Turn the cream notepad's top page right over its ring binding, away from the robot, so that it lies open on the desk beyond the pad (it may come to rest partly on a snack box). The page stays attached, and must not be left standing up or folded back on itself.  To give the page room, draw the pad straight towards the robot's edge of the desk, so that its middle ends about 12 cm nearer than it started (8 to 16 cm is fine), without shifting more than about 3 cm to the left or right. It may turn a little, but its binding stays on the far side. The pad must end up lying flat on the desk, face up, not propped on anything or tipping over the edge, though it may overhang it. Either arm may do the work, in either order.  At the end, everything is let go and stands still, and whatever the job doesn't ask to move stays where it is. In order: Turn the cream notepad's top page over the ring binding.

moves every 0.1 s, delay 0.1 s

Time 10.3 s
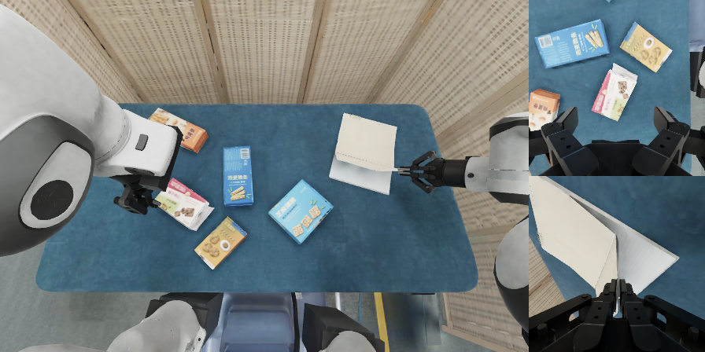C570 R614665313445577534502541409004e575541235 L451610284499600503484503401085e433528164

R508482470487498501496
R507485464490499501496
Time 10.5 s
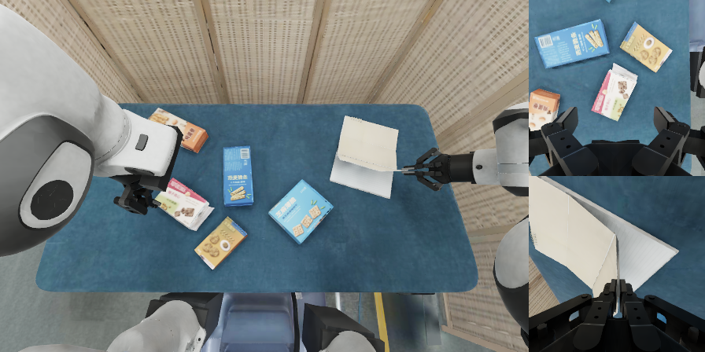C570 R615662310444579525504532405004e575541235 L451610284499600503484503401085e433528164

R505486462494499501496
R503485460495499501496
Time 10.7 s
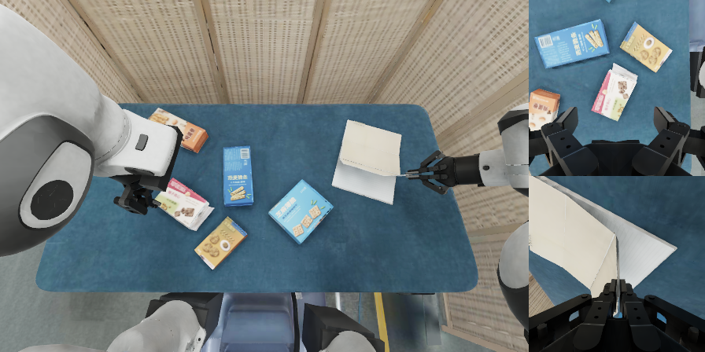C570 R617661306444580520504527404004e575540234 L451610284499600503484503401085e433528164

R501484458497500501496
R499483457498500501496
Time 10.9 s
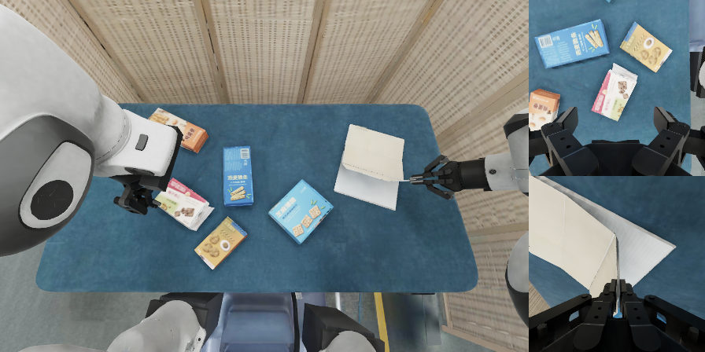C570 R619660300444581517505524403004e576538232 L451610284499600503484503401085e433528164

R498483457499501501496
R497483457499501502496
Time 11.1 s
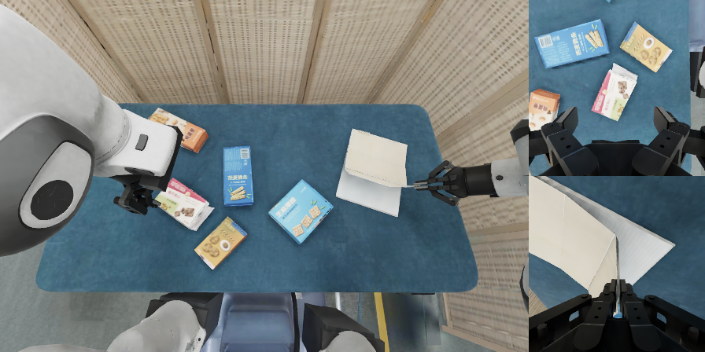C570 R619659295443581515505522403004e576537229 L451610284499600503484503401085e433528164

R497477465498502503496
R498472472498503504496
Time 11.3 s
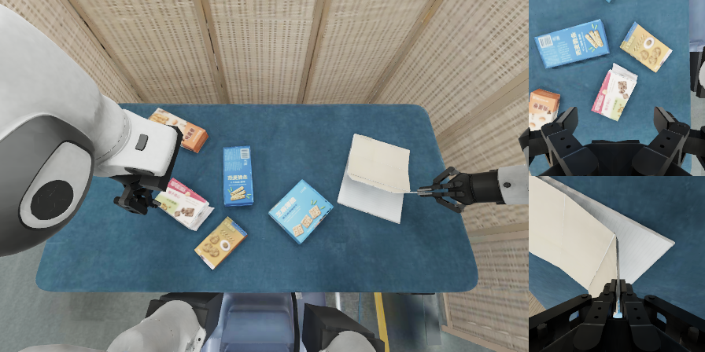C570 R620657290443581514504520402004e576535226 L451610284499600503484503401085e433528164

R500461489497504505496
R503453503497506506496
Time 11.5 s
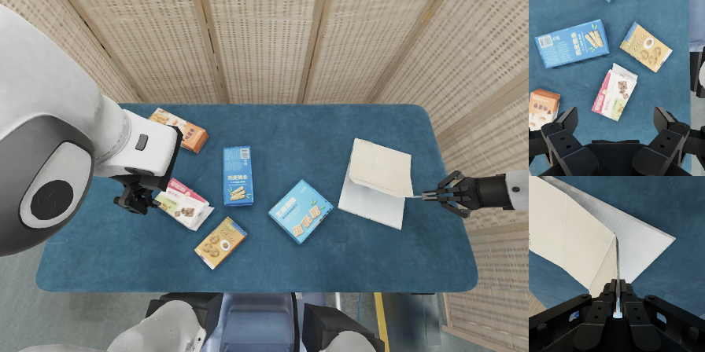C570 R620655288442580514502519402004e577533225 L451610284499600503484503401085e433528164

R508446517497507507496
R513441528497508507496
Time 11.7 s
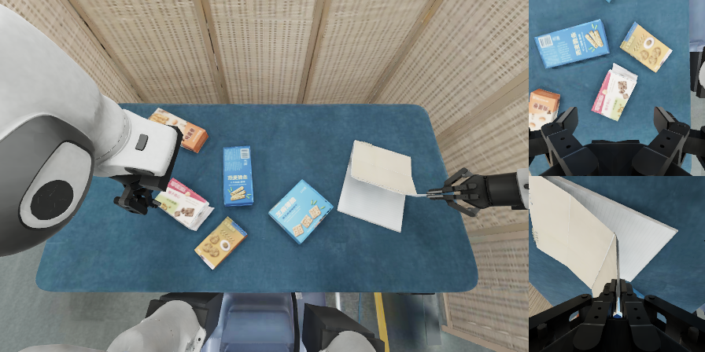C570 R621647290439578515497517401004e577532222 L451610284499600503484503401085e433528164

R517441538497509507496
R520442546498510506496
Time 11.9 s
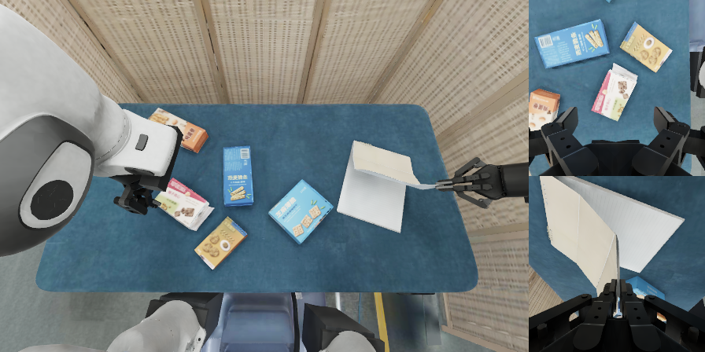C570 R622640293438577516493515401004e578532222 L451610284499600503484503401085e433528164

R521454548499510505496
R520466547499510504496
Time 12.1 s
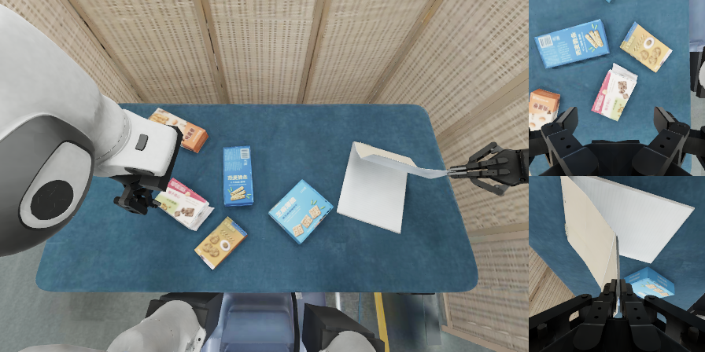C570 R626629302437575519486514402004e579533223 L451610284499600503484503401085e433528164

R520475544499509504496
R515485533500506503496
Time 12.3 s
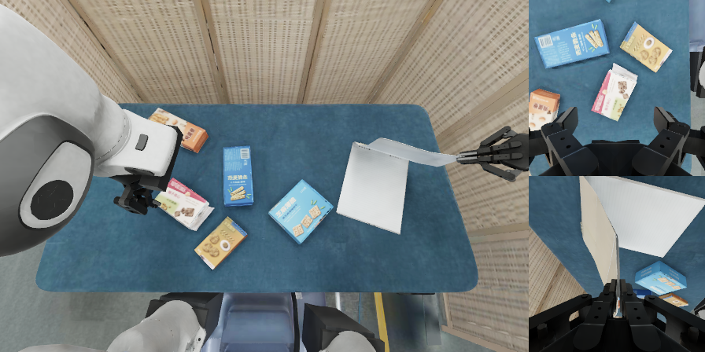C570 R627625307436574522482513402004e580534224 L451610284499600503484503401085e433528164

R516488535500506503496
R517489539501507503496
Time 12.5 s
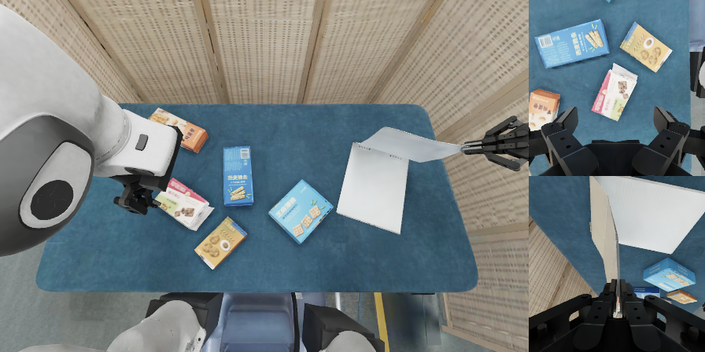C570 R629623311436574523479512403004e582536227 L451610284499600503484503401085e433528164

R519487545501508503496
R516489536502506502496
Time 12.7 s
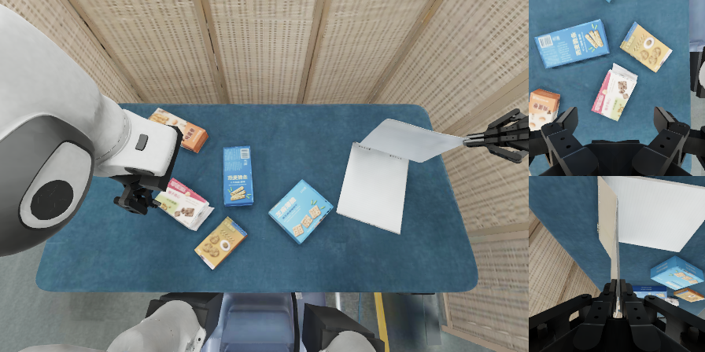C570 R632621318437573526474512404004e584539230 L451610284499600503484503401085e433528164

R517492538502506502496
R518494541502507502496
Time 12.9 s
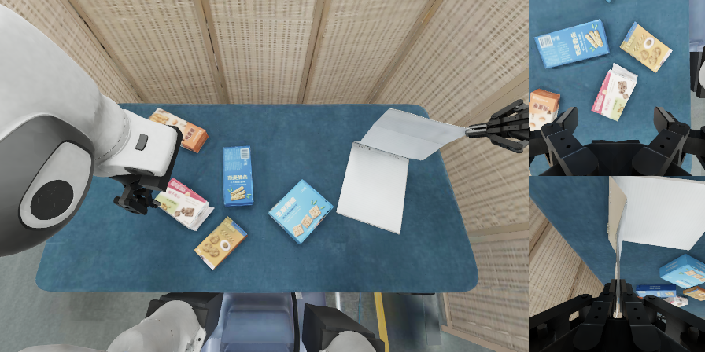C570 R634621323437572528471512405004e585542232 L451610284499600503484503401085e433528164

R520494547502509502496
R517496538502507502496
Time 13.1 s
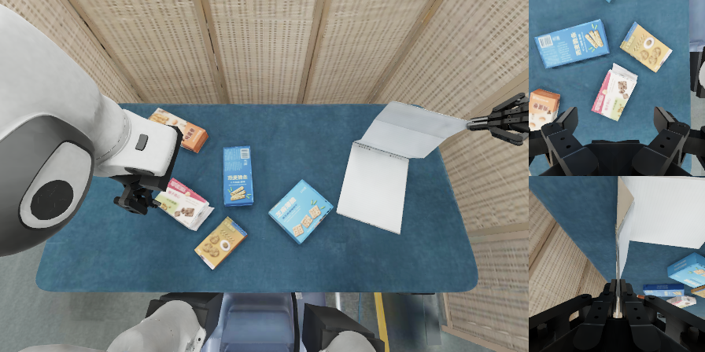C570 R635620327438572530468512406004e586544234 L451610284499600503484503401085e433528164

R517500540502507501496
R518504543503508501496
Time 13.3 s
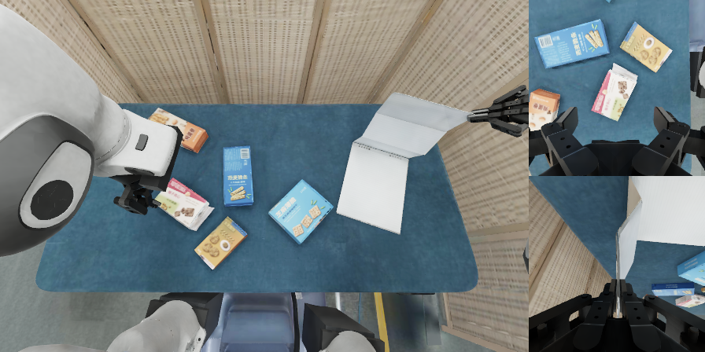C570 R637620333438571533464512407004e588547236 L451610284499600503484503401085e433528164

R521506549503509500496
R518505540503508500496
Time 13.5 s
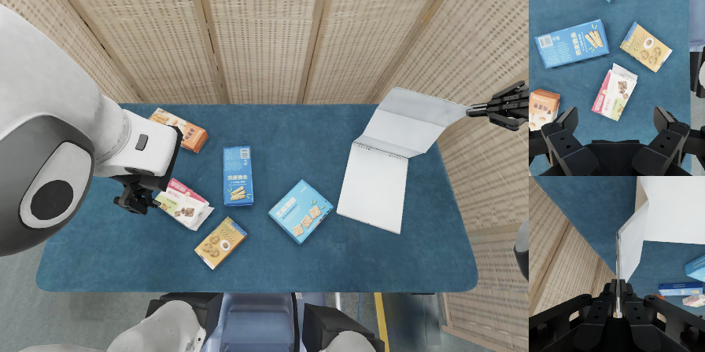C570 R639621339439571536460512409004e591551239 L451610284499600503484503401085e433528164

R518510540504509499496
R519513542504510499496
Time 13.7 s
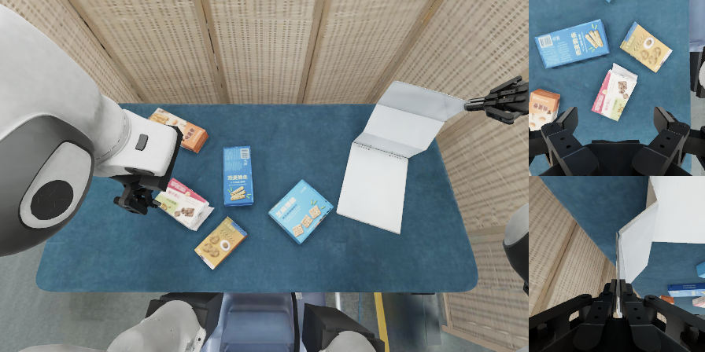C570 R641623343440571538458512410004e592554240 L451610284499600503484503401085e433528164

R521516546505511499496
R518512538504509499496
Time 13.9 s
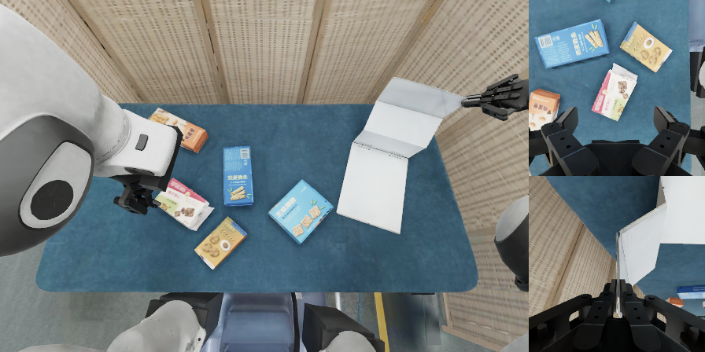C570 R642625348442570541454513412004e593557242 L451610284499600503484503401085e433528164

R517517537505509499496
R517520537505510498496
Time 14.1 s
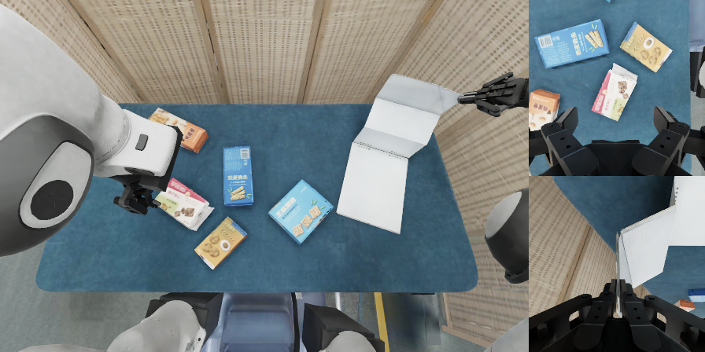C570 R644629354444570545450514415004e595561244 L451610284499600503484503401085e433528164

R518524540505511498496
R516519532504509498496
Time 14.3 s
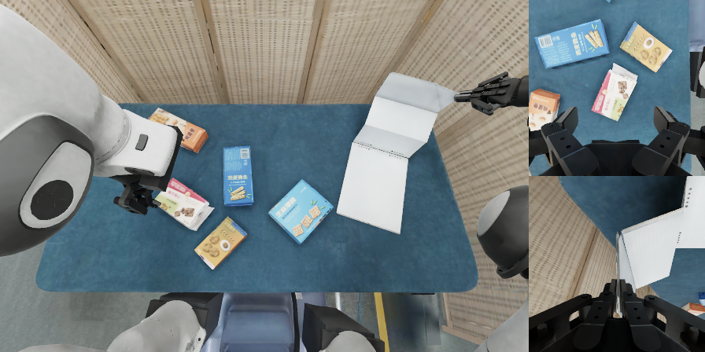C570 R646633359447570548446516418004e595565246 L451610284499600503484503401085e433528164

R516522531503508499496
R516525531503508499496
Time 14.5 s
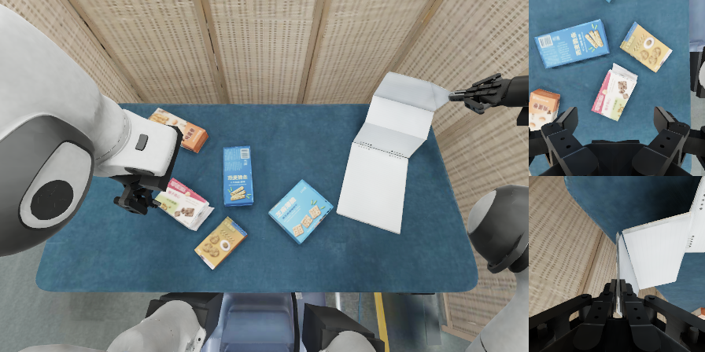C570 R647637363449570550443517420004e596568247 L451610284499600503484503401085e433528164

R516525529503508499496
R515526525502506498496
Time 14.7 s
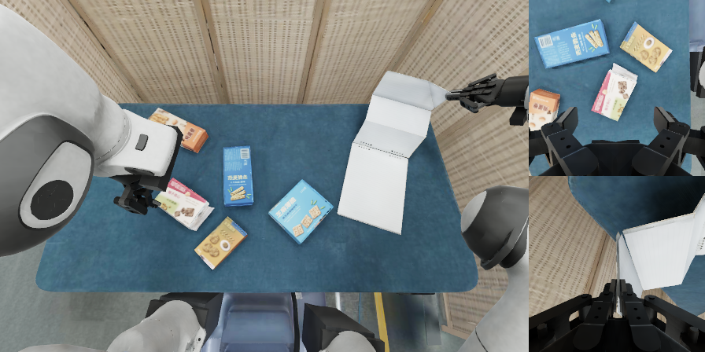C570 R648639366450569552441517421004e597571248 L451610284499600503484503401085e433528164

R513526520501505498496
R512518513501503498496
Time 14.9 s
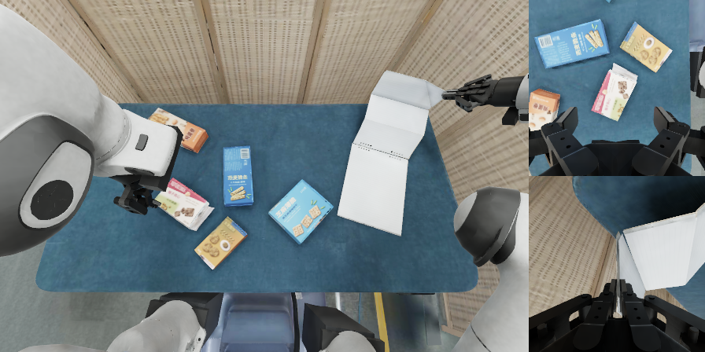C570 R649644369452569554438517423004e598576250 L451610284499600503484503401085e433528164

R511509510501503499496
R510500507502502499516
